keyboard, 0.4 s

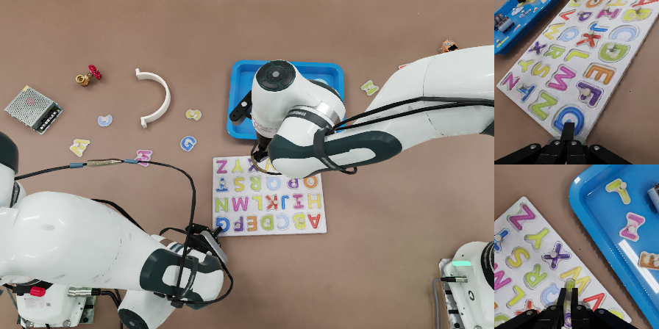R 33 943 392, -1 100 2, 60 -1 80, 9. L -108 1021 201, 36 70 62, 56 36 -74, 0. Camera 1043, -3 93 35, 100 3 0

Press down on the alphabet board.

R> a44 f10 s5 e13 x9 L> x1
